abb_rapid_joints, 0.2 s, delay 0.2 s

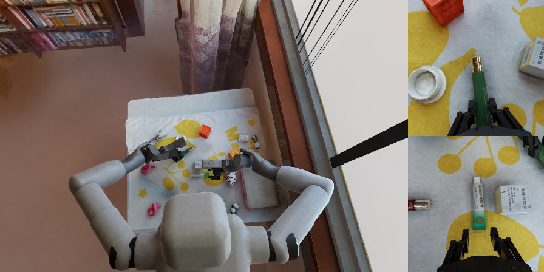R joints 57 48 -95 -97 32 22 32, 335 -52 52, 1 57 -82, 100 1 2, 33. L joints -76 40 119 -81 -69 15 -14, 458 106 23, 25 -51 -82, -89 -45 1, 23. Camera 42 -12 1282, 38 -1 -92, -4 -100 0
T_ROB_R: MoveAbsJ [57.0,48.4,-94.7,-97.1,31.7,22.0,32.0], vmax, fine, tool0;
T_ROB_R: g_MoveTo 33.5;
T_ROB_L: MoveAbsJ [-75.5,39.5,118.9,-81.2,-69.3,15.0,-14.0], vmax, fine, tool0;
T_ROB_L: g_MoveTo 22.9;

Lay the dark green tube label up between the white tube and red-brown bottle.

T_ROB_R: g_MoveTo 34.8;
T_ROB_L: MoveAbsJ [-79.6,43.9,115.3,-88.0,-68.9,21.1,-14.8], vmax, fine, tool0;
T_ROB_L: g_MoveTo 0.0;
